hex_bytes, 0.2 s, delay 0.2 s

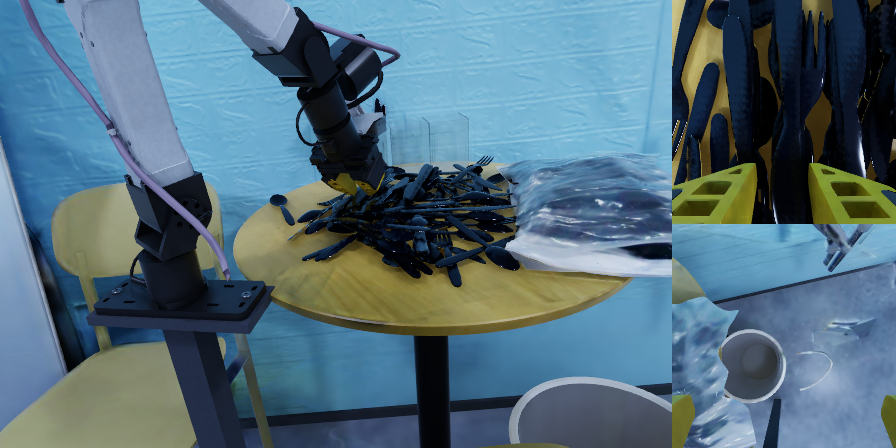R 530 -31 579, 12 87 48, 97 -1 -24, 94. L 11 240 718, 24 89 39, 87 -2 -49, 26. Camera 283, -5 38 92, 99 12 0

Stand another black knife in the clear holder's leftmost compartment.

8008008008008008000007FE7FF7FB80680E7F3C84
